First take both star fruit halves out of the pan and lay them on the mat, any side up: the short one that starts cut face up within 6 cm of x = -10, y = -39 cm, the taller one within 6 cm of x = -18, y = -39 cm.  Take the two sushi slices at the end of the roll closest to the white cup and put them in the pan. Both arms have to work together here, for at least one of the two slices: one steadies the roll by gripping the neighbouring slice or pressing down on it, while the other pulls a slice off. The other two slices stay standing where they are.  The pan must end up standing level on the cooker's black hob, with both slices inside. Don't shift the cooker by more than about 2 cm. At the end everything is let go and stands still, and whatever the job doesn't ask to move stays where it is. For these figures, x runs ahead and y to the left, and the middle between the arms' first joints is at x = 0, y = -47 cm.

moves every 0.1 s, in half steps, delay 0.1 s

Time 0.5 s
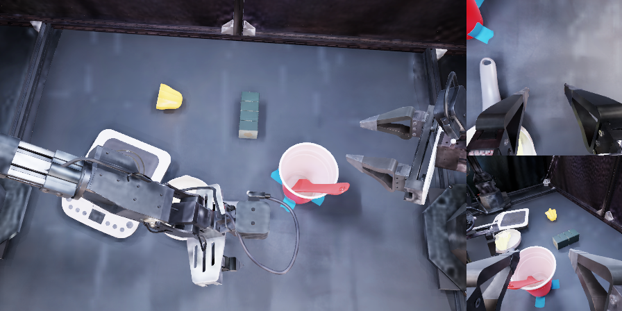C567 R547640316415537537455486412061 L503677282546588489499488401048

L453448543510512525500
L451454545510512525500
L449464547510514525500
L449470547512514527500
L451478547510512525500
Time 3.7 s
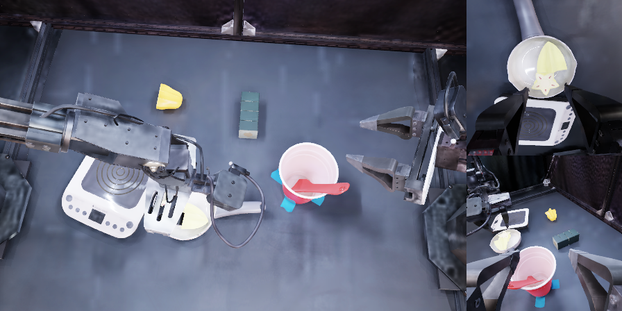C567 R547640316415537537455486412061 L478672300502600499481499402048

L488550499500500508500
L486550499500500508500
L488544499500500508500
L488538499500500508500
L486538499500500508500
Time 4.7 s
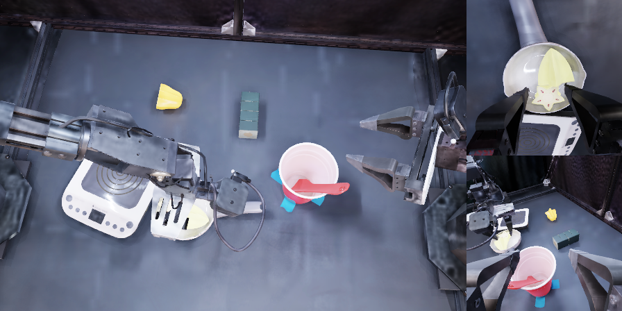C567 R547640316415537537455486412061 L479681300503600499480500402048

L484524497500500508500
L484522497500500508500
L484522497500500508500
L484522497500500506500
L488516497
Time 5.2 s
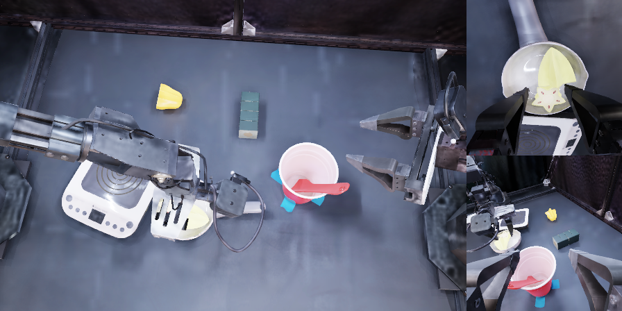C567 R547640316415537537455486412061 L478683300501600500480500402048

L494508498
L498504498
hold
hold
hold
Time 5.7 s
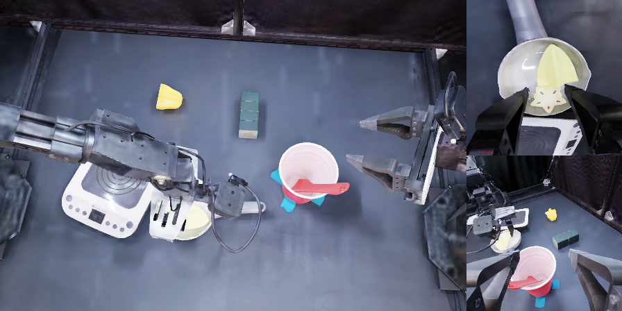C567 R547640316415537537455486412061 L477684300500600500480500402048

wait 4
L500500500500500500460
L498502500500500502460
L500500500500500500465
L500500500500500500470
L502500500500500500471
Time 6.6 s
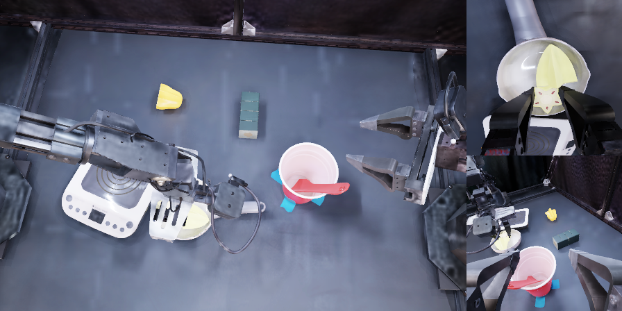C567 R547640316415537537455486412061 L477684300500600500480500402029

L502500500500500500472
hold
L498474502
L496446502
L500424494500498500490
L507410488500496494490
L512422463500496494490
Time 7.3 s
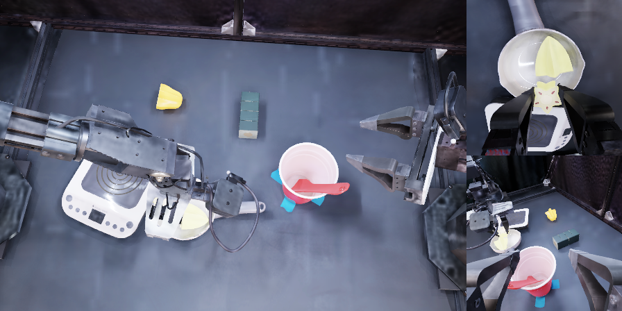C567 R547640316415537537455486412061 L475677300496600500482499402029

L515438443500494494490
L516458429500494494490
L515472423500494492490
L517482423498494494490
L517488423498494494490
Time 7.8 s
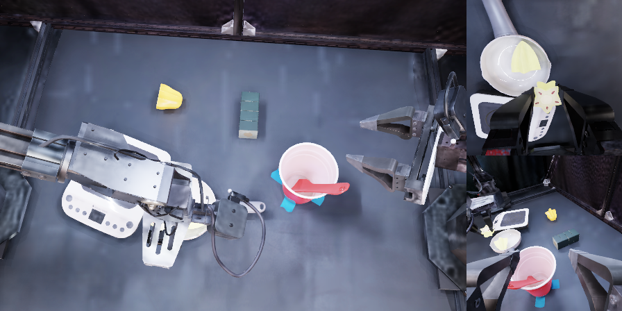C567 R547640316415537537455486412061 L477670287497600500487500401029

L518500427500494496490
L514512427500494498490
L513528443
L512534461498496496490
L513534477498496496490
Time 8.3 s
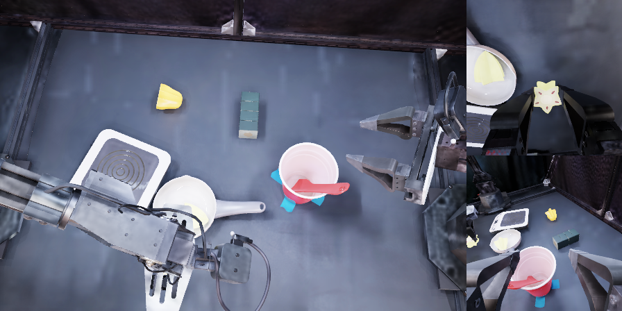C567 R547640316415537537455486412061 L478674272498600500491500400029

L507520490
L502522498
L500520498
L500522498
L500518498
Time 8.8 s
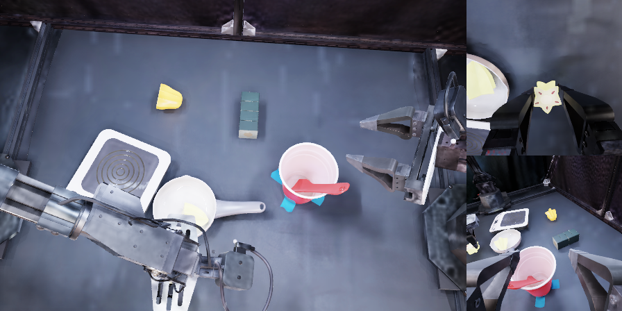C567 R547640316415537537455486412061 L480680271499600500493499400029

L500516498
L500516498
L500516498
L498512498
L500506498
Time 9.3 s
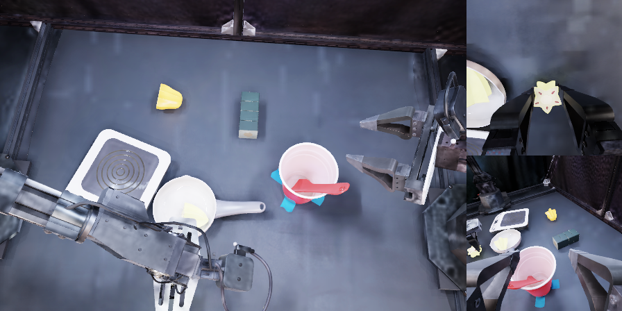C567 R547640316415537537455486412061 L480684271499600500493499400029

hold
hold
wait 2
L500496500500500498527
L500496500500500498527
L500472502500500500523
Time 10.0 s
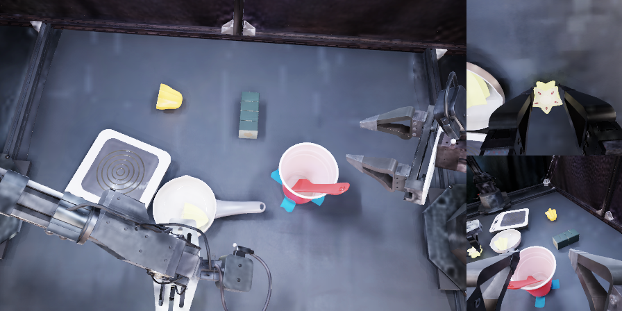C567 R547640316415537537455486412061 L480685270499600499493499400040

L500446502500500500505
L507426510
L513414513500502494500
L516428535500504494500
L519440555498504494500
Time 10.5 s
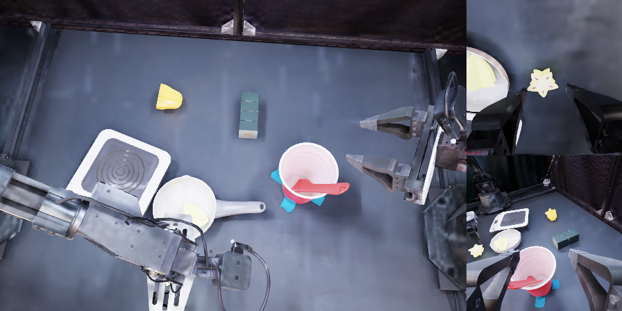C567 R547640316415537537455486412061 L478676271496600500492500400054

L522460571498504494500
L521472577498502494500
L520480569500504494500
L516484561500504494500
L513486551
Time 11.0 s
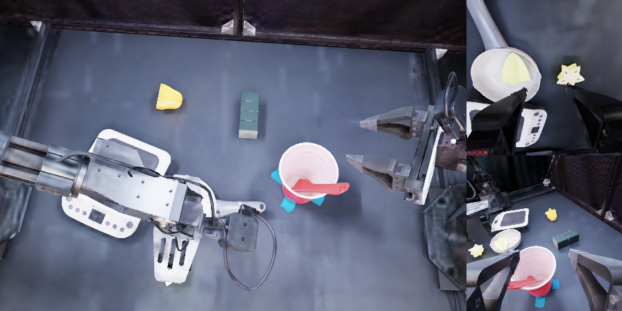C567 R547640316415537537455486412061 L481672286497600500488499401054

L510486533
L508488530
L508488526
L508488528500502496500
L508488528
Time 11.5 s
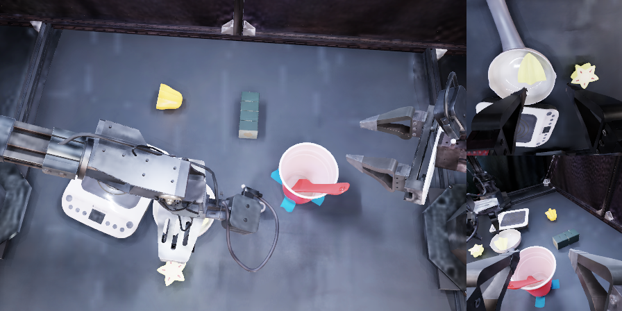C567 R547640316415537537455486412061 L482672291498600500487499401054

L508490526
L507490524
L505490524500502496500
L505490520
L505490514
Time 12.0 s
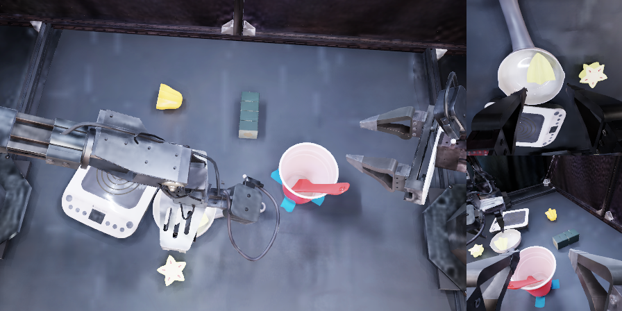C567 R547640316415537537455486412061 L482672295498600499486499401054

L505490510
L504490508
L504490508
L504490508
L504490508
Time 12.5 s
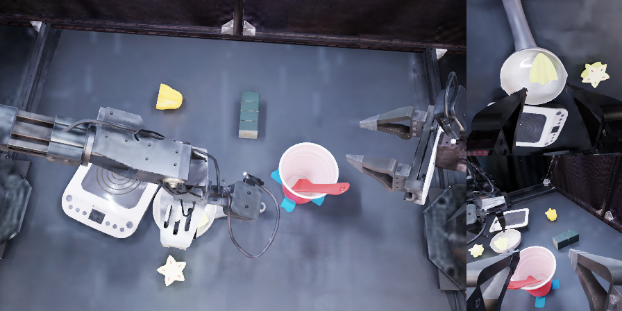C567 R547640316415537537455486412061 L482672295498600499486499401054

L502492504
L502494502
L502496500
hold
hold
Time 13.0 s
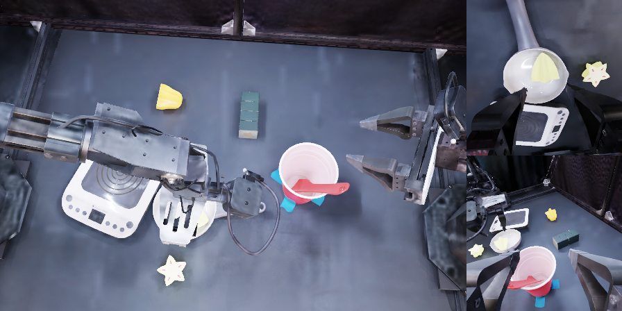C567 R547640316415537537455486412061 L483671296499600499486499401054

hold
L500518500500494500500
L500536502500488500500
L498534502500490502500
L492538502500494504500
L492542500500496506500
L490548501500496506500
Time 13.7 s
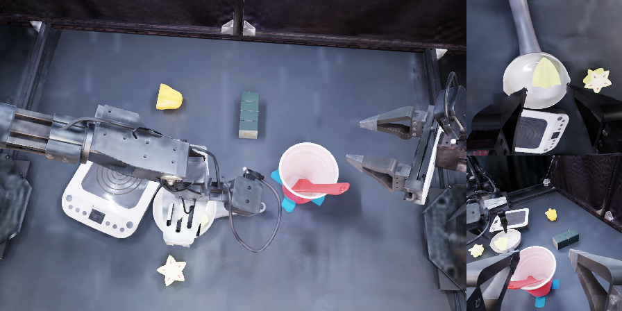C567 R547640316415537537455486412061 L484674296502600499490500401054

L490548501500498508500
L490540501500498506500
L492536500500498506500
L490536501500498506500
L490538501500498506500
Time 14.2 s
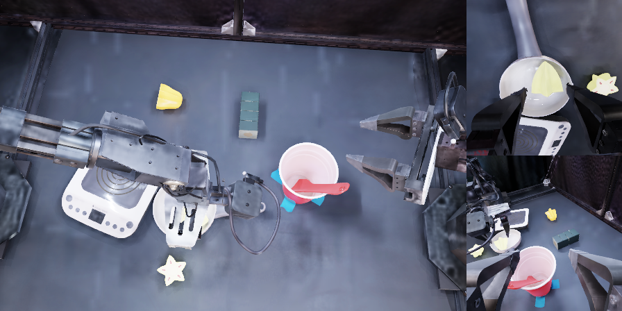C567 R547640316415537537455486412061 L484678296502600499490499400054

L490538501500498506500
L490538501500498506500
L490530501500498506500
L490524501500498506500
L488522501500498506500
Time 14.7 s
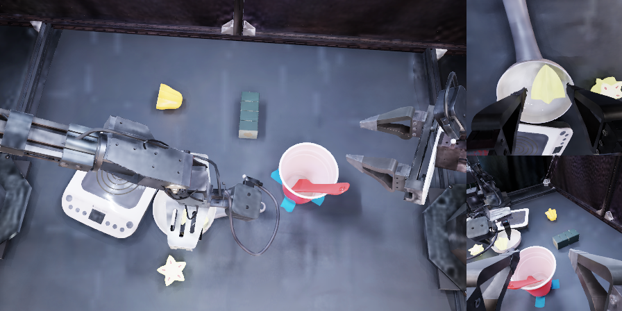C567 R547640316415537537455486412061 L484681296502600499490500401054

L488522501500498508500
L492514500
L496508500
hold
hold
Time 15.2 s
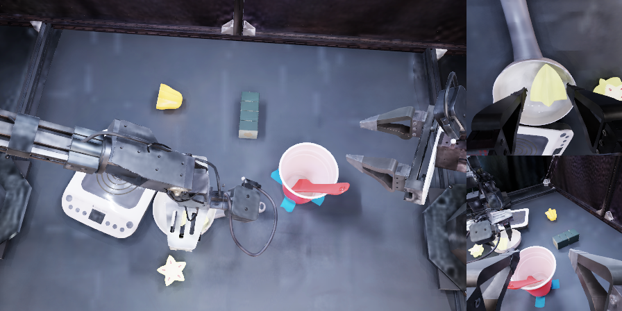C567 R547640316415537537455486412061 L483684296499600500491500400054

hold
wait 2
L500500500500500498460
L500500500500500498460
L500500500500500500460
L500500500500500500460
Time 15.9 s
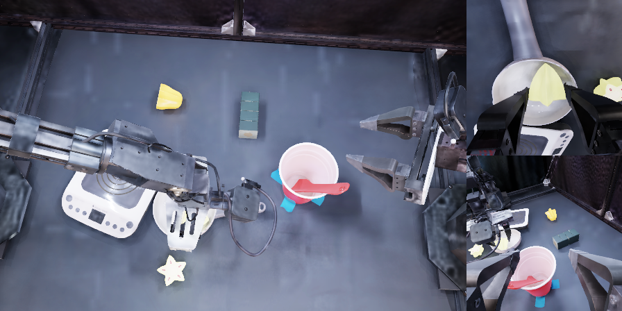C567 R547640316415537537455486412061 L483684296499600500491500400046

L500500500500500498460
L500470500
L500442500
L499418490
L505406478
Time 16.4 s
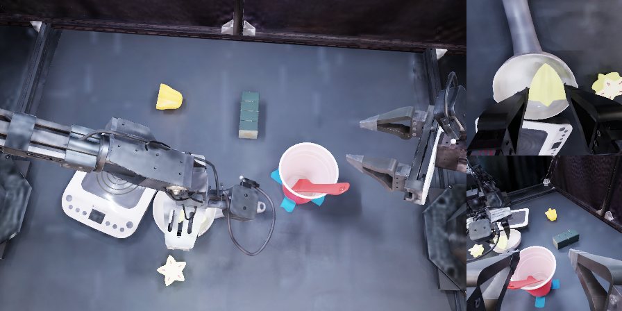C567 R547640316415537537455486412061 L481681297497600500491499400046

L503424452
L498444430
L495464414
L495474410
L493480412500502496490
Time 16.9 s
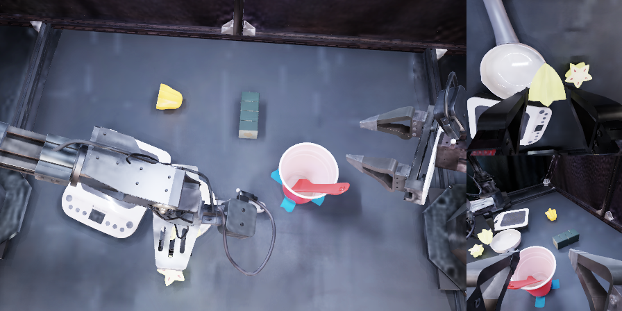C567 R547640316415537537455486412061 L479671284497600500492500400046

L495480412
L493484412
L493486412
L493490412
L491496412500500500490
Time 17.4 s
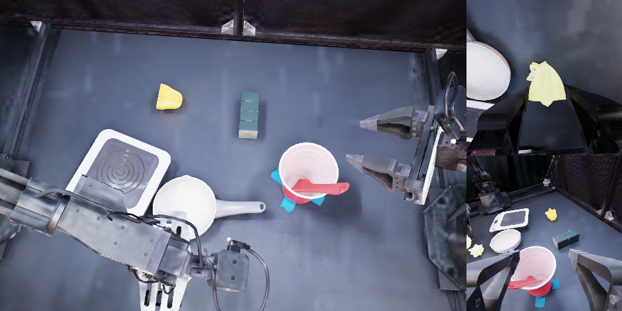C567 R547640316415537537455486412061 L477670268499600500493500400046

L491504412
L489510415
L492526432
L497538450
L502538466
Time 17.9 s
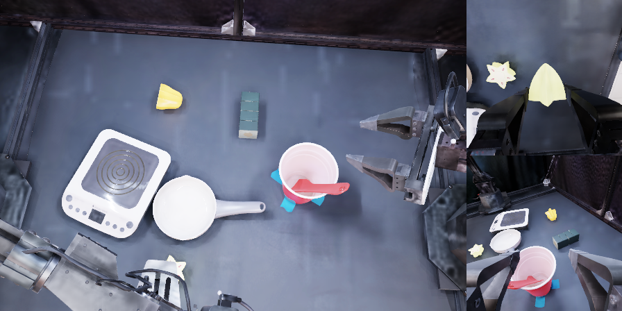C567 R547640316415537537455486412061 L474673252498600500494500400046

L501524480
L497522488
L496524492
L496528494
L496522494
